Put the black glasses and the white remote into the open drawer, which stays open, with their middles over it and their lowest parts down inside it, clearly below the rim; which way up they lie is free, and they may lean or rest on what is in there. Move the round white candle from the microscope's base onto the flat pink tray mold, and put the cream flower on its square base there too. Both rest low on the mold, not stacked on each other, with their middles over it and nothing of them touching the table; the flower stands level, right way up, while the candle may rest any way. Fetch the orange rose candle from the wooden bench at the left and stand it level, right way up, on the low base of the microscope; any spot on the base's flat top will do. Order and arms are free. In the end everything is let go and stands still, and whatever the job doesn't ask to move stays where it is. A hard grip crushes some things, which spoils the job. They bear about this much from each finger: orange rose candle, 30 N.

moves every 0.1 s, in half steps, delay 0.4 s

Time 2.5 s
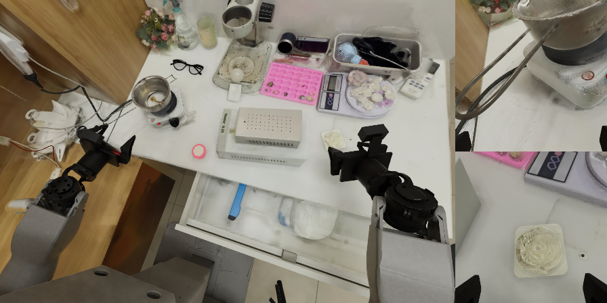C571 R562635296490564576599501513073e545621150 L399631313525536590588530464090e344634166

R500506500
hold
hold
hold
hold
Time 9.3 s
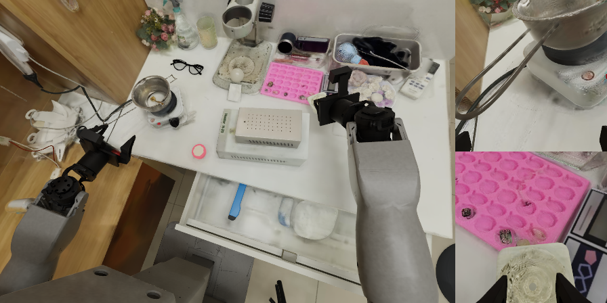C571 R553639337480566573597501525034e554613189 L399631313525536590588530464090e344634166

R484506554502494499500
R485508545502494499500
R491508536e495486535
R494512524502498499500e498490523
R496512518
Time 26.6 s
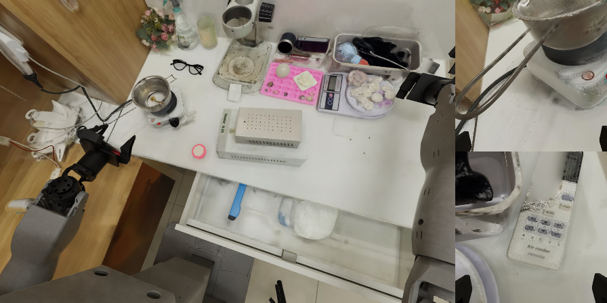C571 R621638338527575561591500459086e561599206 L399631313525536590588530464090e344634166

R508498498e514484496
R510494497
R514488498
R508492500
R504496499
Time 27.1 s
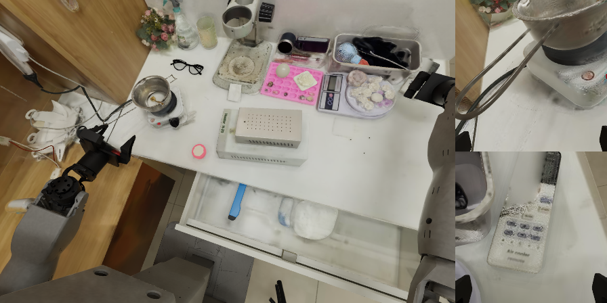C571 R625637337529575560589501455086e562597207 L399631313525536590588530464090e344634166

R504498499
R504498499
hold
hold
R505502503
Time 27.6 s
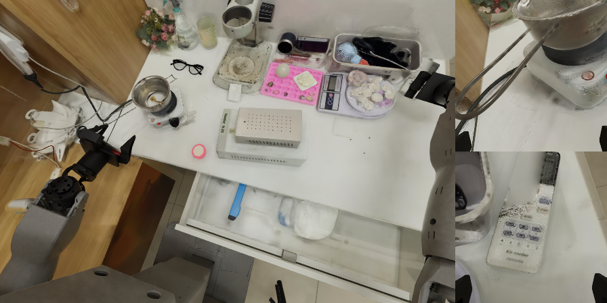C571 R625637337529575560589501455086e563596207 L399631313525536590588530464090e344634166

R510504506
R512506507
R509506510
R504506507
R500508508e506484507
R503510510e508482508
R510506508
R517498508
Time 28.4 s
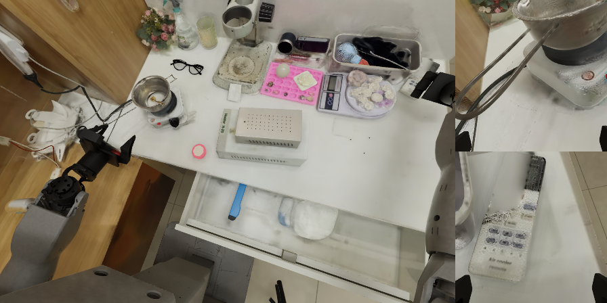C571 R629637337531574559589500454086e563595208 L399631313525536590588530464090e344634166

R500500500
R500500500
hold
R502504499
R501510498
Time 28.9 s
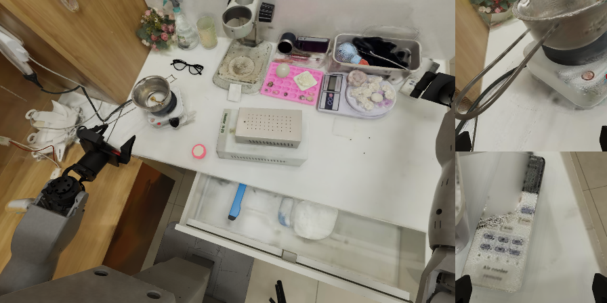C571 R631639339530574559589500454086e564592210 L399631313525536590588530464090e344634166

R503516497
R514514490
R522508484
R528500480
R534496478
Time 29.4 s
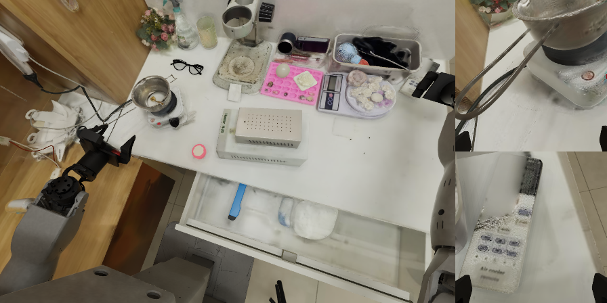C571 R632640338530574560589501454086e564592210 L399631313525536590588530464090e344634166

R537496477
R534498478
R521498486
R512500492
R495486504e511486495
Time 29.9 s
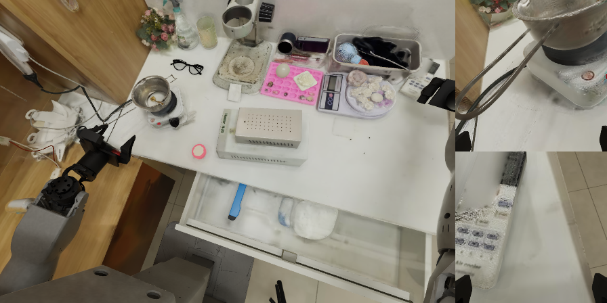C571 R637642335529575560589501455086e565591209 L399631313525536590588530464090e344634166

R481472514e511486493
R462456512
R446450508
R443474505
R456506499
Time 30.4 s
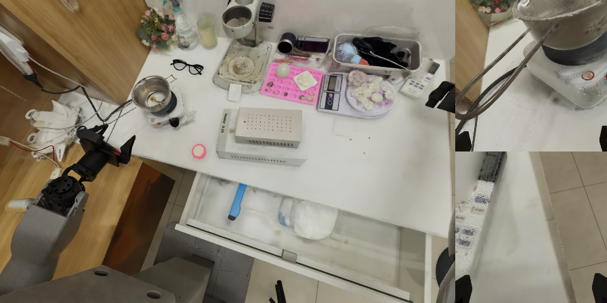C571 R639642332529575559589501455086e567589208 L399631313525536590588530464090e344634166

R472520495
R471512502e506496490
R474502505e508490492
R481494505
R495484504
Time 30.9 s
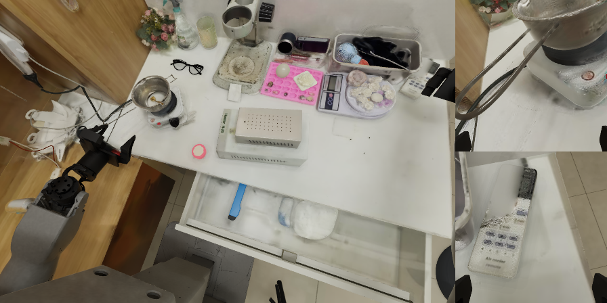C571 R631632335531574560589500454086e569590203 L399631313525536590588530464090e344634166

R492492502
R484500502
R486500504e507490496
R492502500e508488498
hold
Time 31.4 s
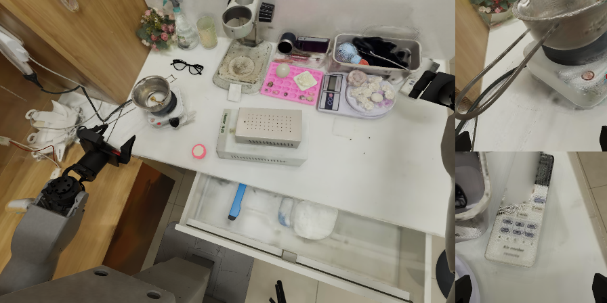C571 R625634335530575560589501455086e569590202 L399631313525536590588530464090e344634166

R508490500
R504494501
hold
hold
hold
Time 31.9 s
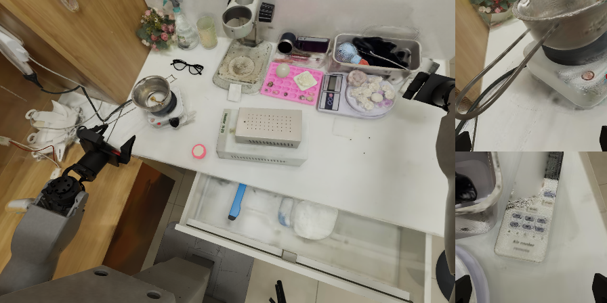C571 R623635335529575559589501455086e570589201 L399631313525536590588530464090e344634166

R509506504
R515510508
R532520518
R537532529
R540538533
R539536535
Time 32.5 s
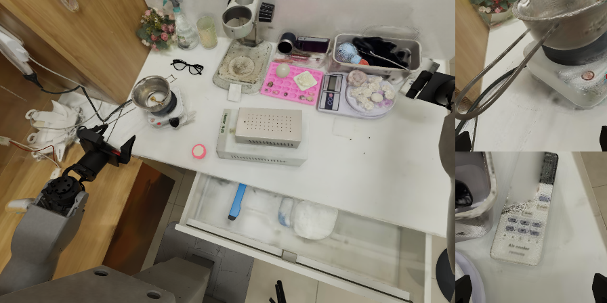C571 R625635335530575559589500454086e569588202 L399631313525536590588530464090e344634166

R524528527
R511520518
R493516512
R498520501
R499518498
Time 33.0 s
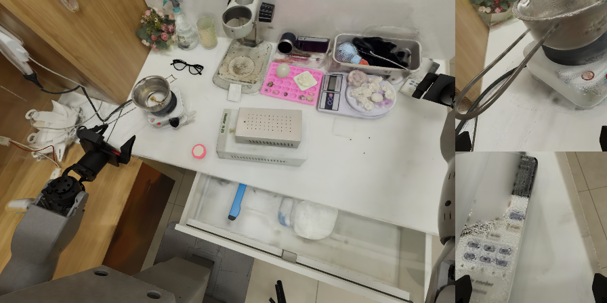C571 R635643340530575559589500454086e565587214 L399631313525536590588530464090e344634166

R503518497
R514512490
R519506485
R529506476
R534504472
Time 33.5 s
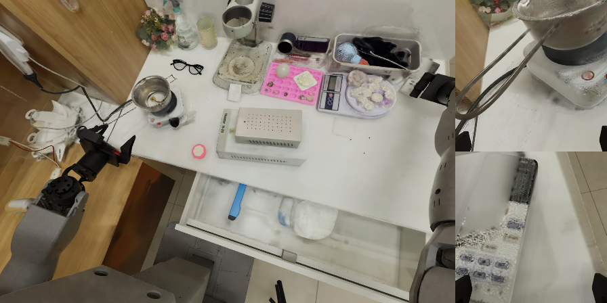C571 R636646342530574560589501454086e563587219 L399631313525536590588530464090e344634166

R541504468
R542502470
R527504478
R515502488
R495484504
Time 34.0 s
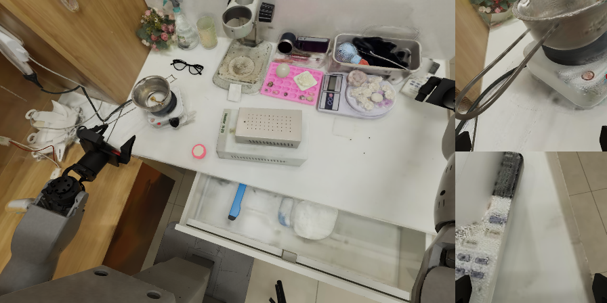C571 R640647340529574561589502455086e563586219 L399631313525536590588530464090e344634166

R481466514
R460462513
R452468505
R460484496
R466508491
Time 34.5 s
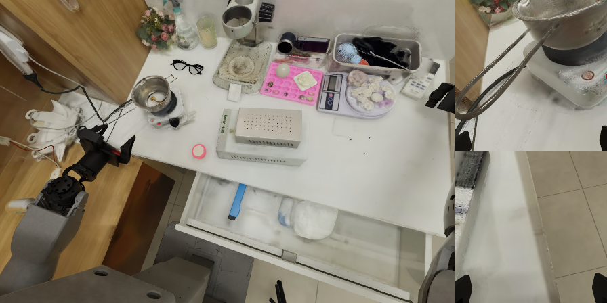C571 R646648335530575559589501454086e564585218 L399631313525536590588530464090e344634166

R469514494
R467506501
R472502504e507496488
R480502501e508494492
R489498499
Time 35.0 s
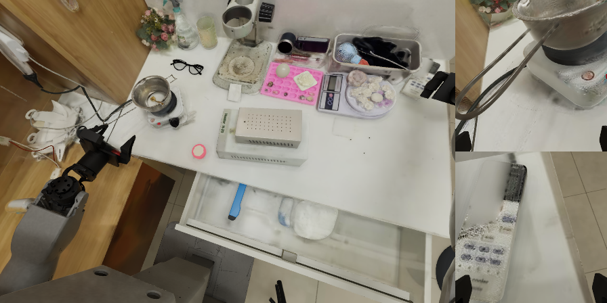C571 R636640338530574560589500454086e568586211 L399631313525536590588530464090e344634166

R492492502
R486498502
R482502503
R488504501
R495506497
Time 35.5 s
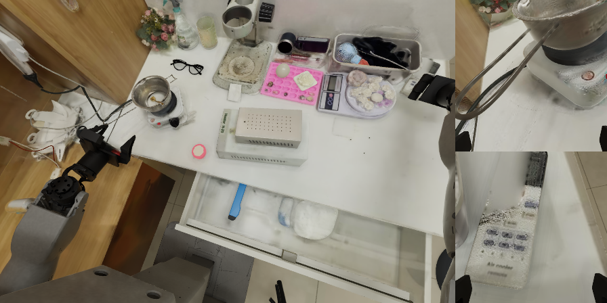C571 R631641338530575559589501455086e568587208 L399631313525536590588530464090e344634166

R497504497
R499504498
hold
hold
R498502499
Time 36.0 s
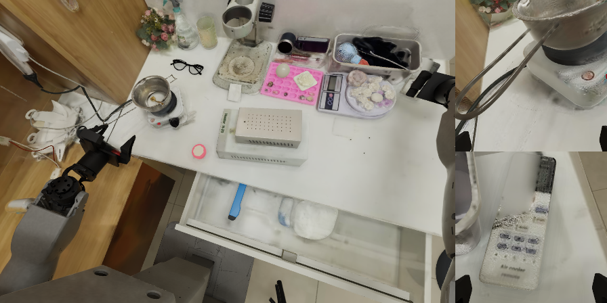C571 R628639339530574560589501455086e568587208 L399631313525536590588530464090e344634166

hold
R496506501496502501500
R497512503492504502500
R494520510489508505500
R487526522486510508500
R484514523491506506500
R487512522497502505500
R496514516499502502500
R509518504e496486522
R504512507e498486517
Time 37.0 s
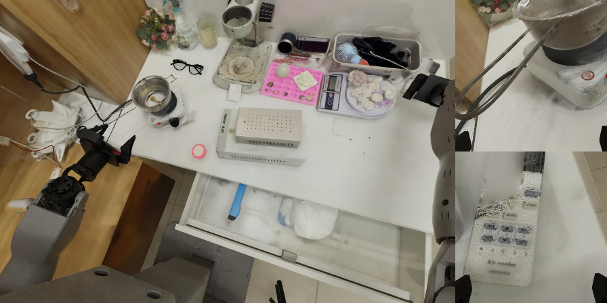C571 R628645339530580551586500449086e565587214 L399631313525536590588530464090e344634166

R506504509
R511500509
R506508509
R504514507
R502508508
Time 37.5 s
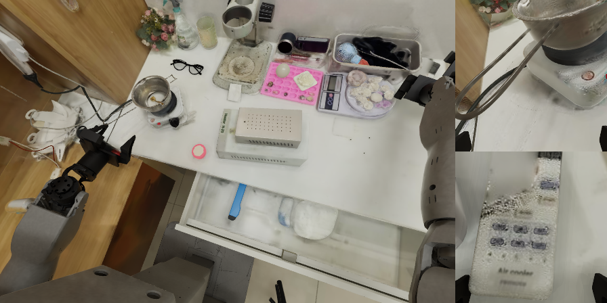C571 R627650341529582549586500448086e563586219 L399631313525536590588530464090e344634166

R502502506
R500496506
R497498505
hold
hold
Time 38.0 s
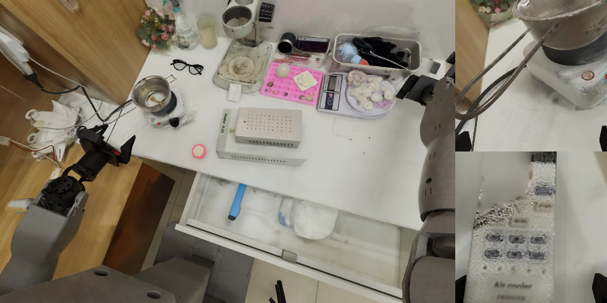C571 R630651342530582549585500448086e561586222 L399631313525536590588530464090e344634166

R499498502500500500460
R501498502500500500460
R500500500500500500460
R502500499500500500460
R501500498500500500460
R500500500500500500460
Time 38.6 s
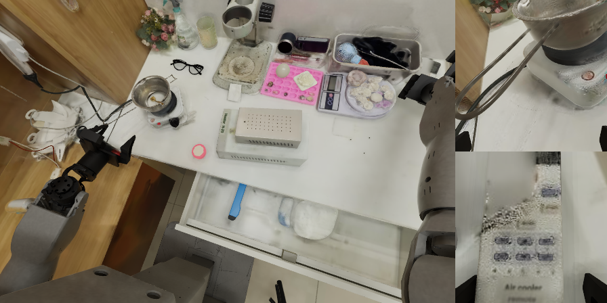C571 R629651343530582549585500448065e561586223 L399631313525536590588530464090e344634166

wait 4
R497494488
R494490479
R488478458
R494476431
R499484434499498498490
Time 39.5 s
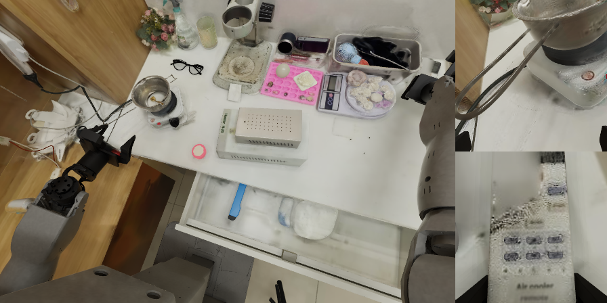C571 R629651343530582549585500448057e562586221 L399631313525536590588530464090e344634166

R498488432
R491488428
R473478433502494501490e543472405
R486486448e534468433
R502480439
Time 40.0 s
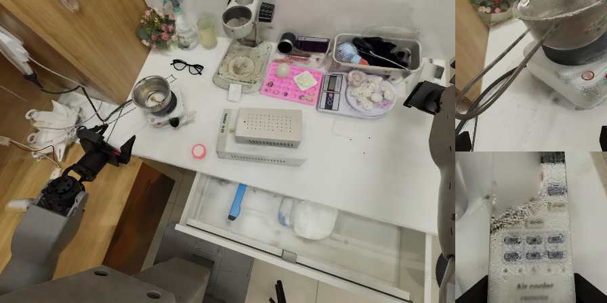C571 R626647332529582550586500449057e569587205 L399631313525536590588530464090e344634166

R501476434501500498490
R483478430
R493490444
R490496441499498498490
R486494435
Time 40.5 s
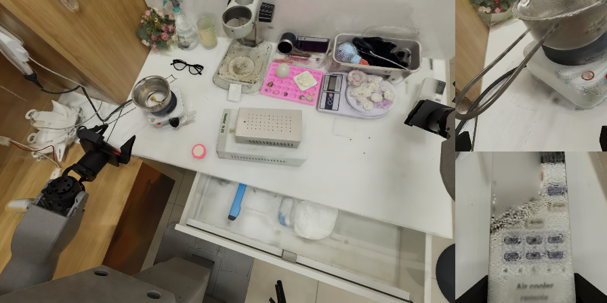C571 R621643318528582551587501451057e576582188 L399631313525536590588530464090e344634166

R475484430502494501490
R495486443
R498490440
R489486439500498500490
R471490431
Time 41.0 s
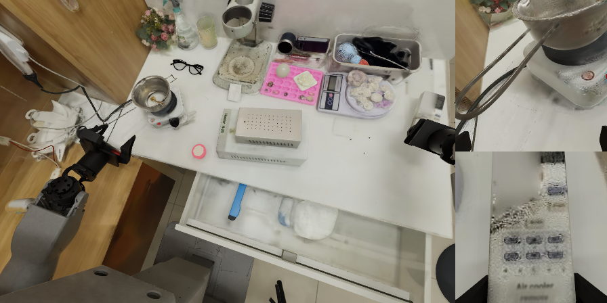C571 R615642304525582552589502454057e581574171 L399631313525536590588530464090e344634166

R491494442
R495494443499498498490
R486494435500496500490
R472490429
R494488446
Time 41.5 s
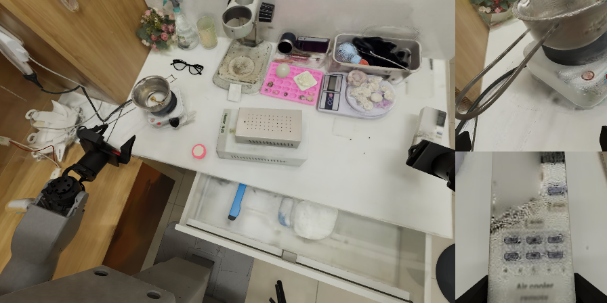C571 R611639291523581553590503456057e584562159 L399631313525536590588530464090e344634166

R494492446499498498490
R486494440500496500490
R470492429499494502490
R491492444
R494490448499498498490
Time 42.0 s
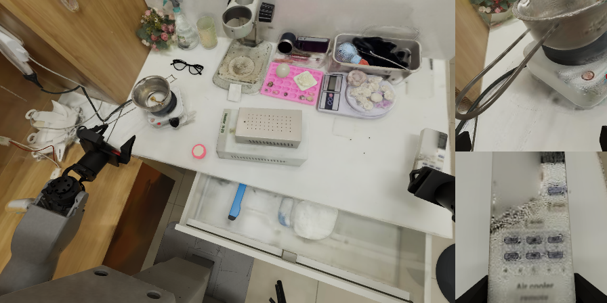C571 R608639274523582552590502457057e585545149 L399631313525536590588530464090e344634166

R487492444502496499490
R473494433501494502490
R490492447
R490492449498498501490
R485492444501496502490
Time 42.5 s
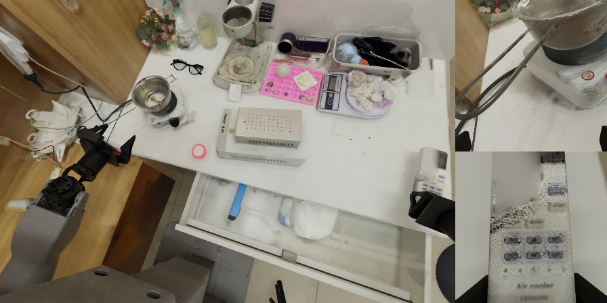C571 R603639261521582553592503460057e584532143 L399631313525536590588530464090e344634166

R474496435499494502490
R490496449e487448497
R489496451500496500490e487452499
R482498443501494502490
R475506422494494502490
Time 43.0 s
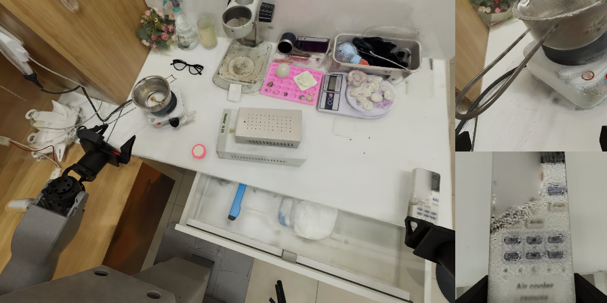C571 R597639246517583553593504464057e581519139 L399631313525536590588530464090e344634166

R487498452
R486500458500496500490
R481506447499494502490
R475512430497494503490
R484506448
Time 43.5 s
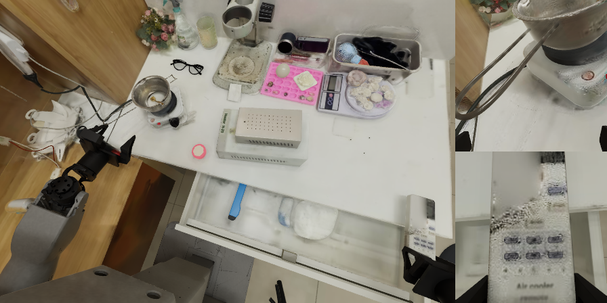C571 R593640230514585550594504467057e577507137 L399631313525536590588530464090e344634166

R486514458497494503490
R482526457495490505490
R479536446491490506490
R488556464489490505490
R494568491491488506490
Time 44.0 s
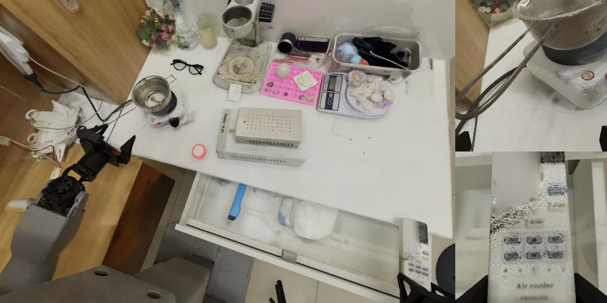C571 R588643217511587549595505470057e575502136 L399631313525536590588530464090e344634166

R492556510496492507490
R494554524498494507490
R502554539499494504490
R514558550499494502490
R501542533
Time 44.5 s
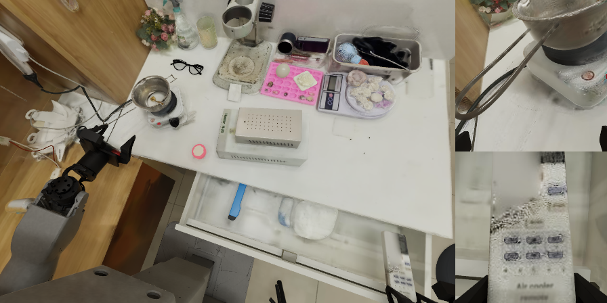C571 R586654209502590544597508479057e577507138 L399631313525536590588530464090e344634166

R499538527501496502490
R504534528
R512534528500498500490
R501532525
R498528517501498502490
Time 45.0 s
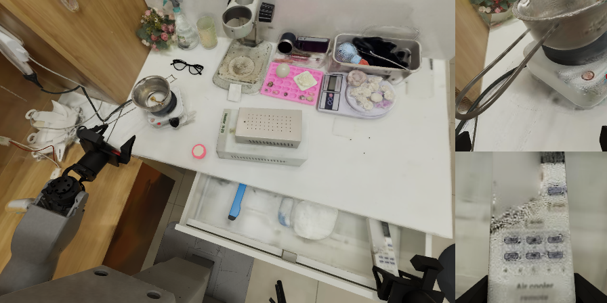C571 R586666217497591542598511484057e582522140 L399631313525536590588530464090e344634166

R499522513
R503512510
R500510508
R502510508
R502512508
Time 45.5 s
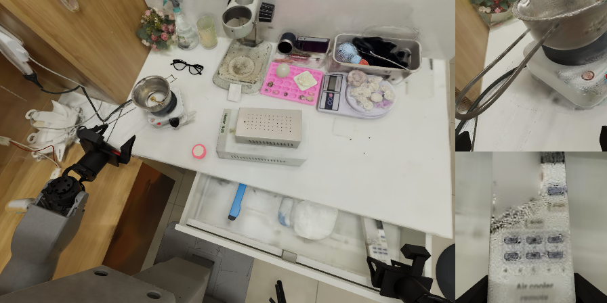C571 R587672222496590542598511485057e583530141 L399631313525536590588530464090e344634166

R500512506
R499512504
R501510504
R501508502
R501504502
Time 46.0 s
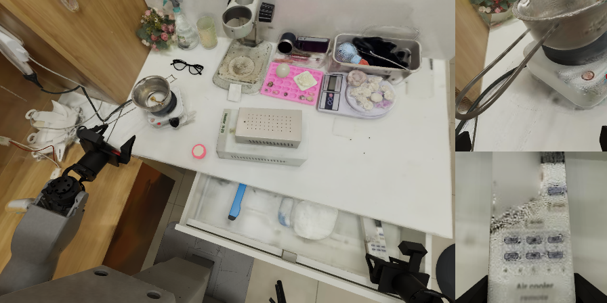C571 R588676223496590543598511485057e583534142 L399631313525536590588530464090e344634166

hold
hold
hold
R501500502500498500516
R501500502501498502516
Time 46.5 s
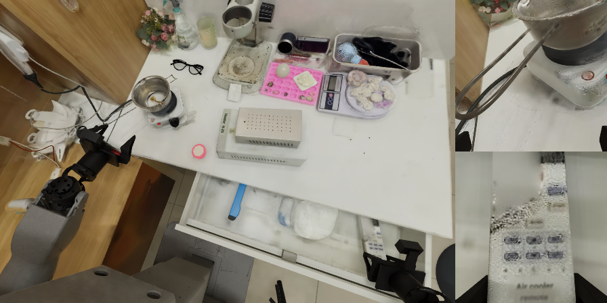C571 R588677224496590543598511486057e584536142 L399631313525536590588530464090e344634166

R501500502501500502515
hold
hold
hold
hold
hold
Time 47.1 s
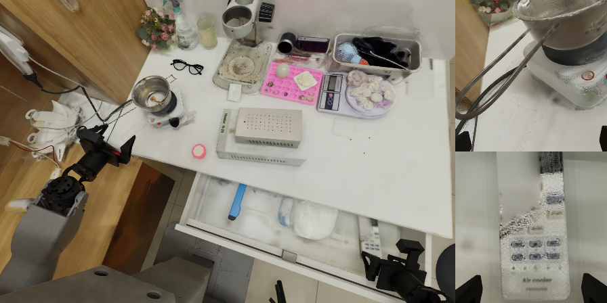C571 R588677224495590543598512486071e584536142 L399631313525536590588530464090e344634166

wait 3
R500486500
R500470500
R500436500
R506406498
R509386502
R512382505
R509394502
R504408499
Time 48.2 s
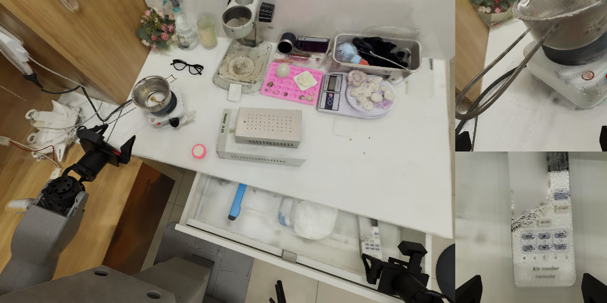C571 R586671223494591542598513486071e583530141 L399631313525536590588530464090e344634166

R504446499
R502478501
hold
R496502499
hold
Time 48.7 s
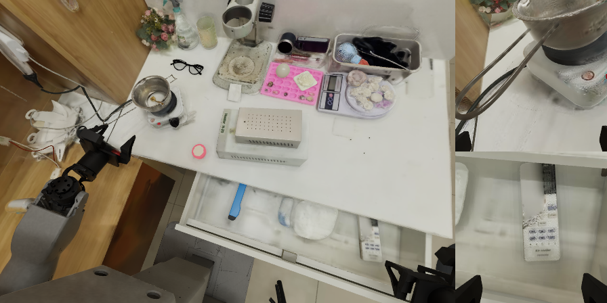C571 R588647223496591542598511486071e578510139 L399631313525536590588530464090e344634166

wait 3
L486492494498502499500
L472484489493504498500
L452472482491506496500
L444468476488510495500
L441468473488510495500
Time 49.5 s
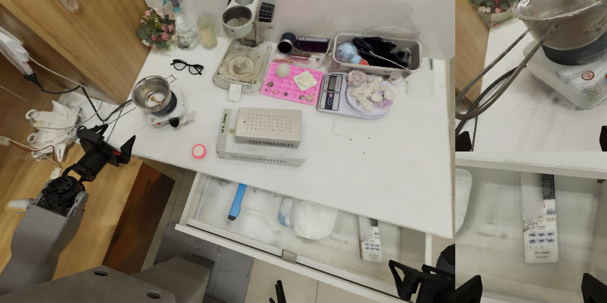C571 R588645224496590543598511486071e578508138 L399630313525536590588530463090e344634166

L440470471486510495500
L444470470486510494500
L441468473488510493500
L466482480493506496500
L463486479493508498500
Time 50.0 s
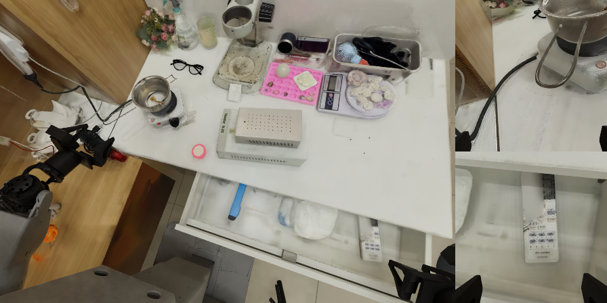C571 R588645224496590543598511486071e578508138 L386623309533542585587522455090e335630164

L457482470490512492500e457464479
L431474469492510494500
L461488478495506497500
L467496472495508497493
L457492464494510493493
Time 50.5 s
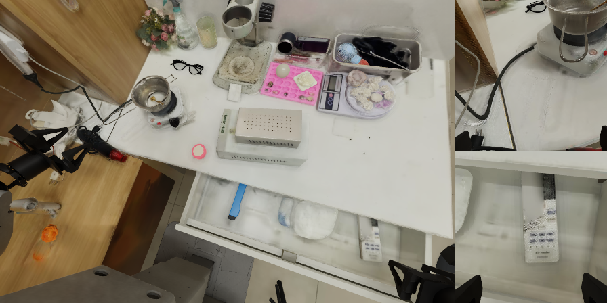C571 R588645224496590543598511486071e578508138 L375616303543547577584512447090e326624160

L431488461495508495500
L459504472493504498500
L465504470496506499500e519496472
L455498463497508497500e531502469
L431492459499504496500
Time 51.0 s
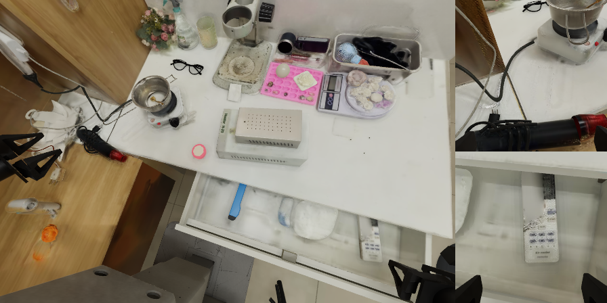C571 R588645224496590543598511486071e578508138 L362610296551547572580507440082e319615154

L457502472
L463510464496504499495e531506477
L459506457496508499495e540514479
L440500454498504499500
L459504472
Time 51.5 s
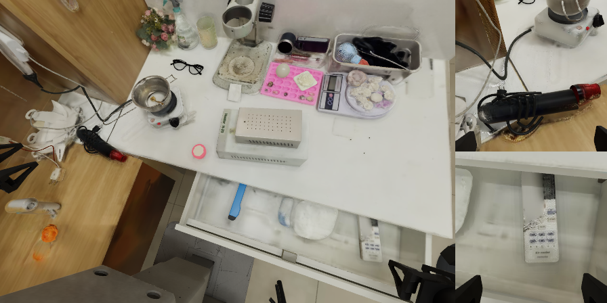C571 R588645224496590543598511486071e578508138 L350609288556548568576504435082e321612146

L467512463496504501500e534512487
L464514450496508501500e546518485
L450512445498504501500
L466512466
L472518460497504503500e535514491
